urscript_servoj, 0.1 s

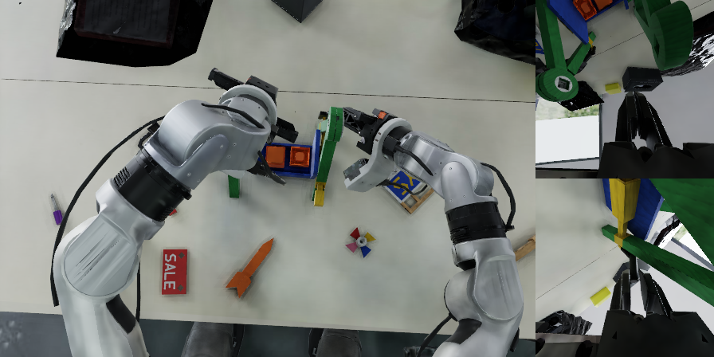R joints -80 -44 63 47 -57 -44 0, 436 -73 105, 56 60 -58, -10 74 66, 11. L joints -122 39 -91 36 46 -59 -36, 409 52 223, 64 -9 -76, 31 94 15, 0. Camera 145 19 834, 24 2 -97, 10 -100 0
servoj([-1.3895, -0.7678, 1.0911, 0.8232, -0.9973, -0.7688, 0.0076]) # right
rq_move(221) # right
servoj([-2.1359, 0.6793, -1.5913, 0.6299, 0.7950, -1.0252, -0.6315]) # left
rq_move(255) # left

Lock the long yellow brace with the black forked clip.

servoj([-1.3736, -0.7562, 1.1046, 0.8358, -1.0187, -0.7514, -0.0150]) # right
rq_move(255) # right
